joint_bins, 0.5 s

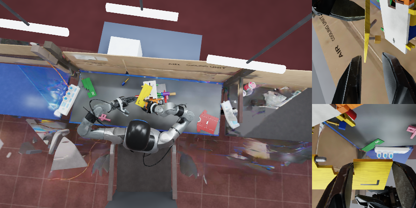R joints -74 -48 27 -32 -54 -74 36, 202 27 202, 22 71 -67, -96 27 -2, 40. L joints 37 98 52 -33 16 -35 -10, 231 86 230, 50 -78 -38, 16 51 -84, 20. Camera 55 -72 1270, 15 2 -99, 15 -99 0

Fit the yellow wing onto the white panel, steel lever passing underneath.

128 126 130 127 125 131 124 0 128 127 128 127 128 129 127 64
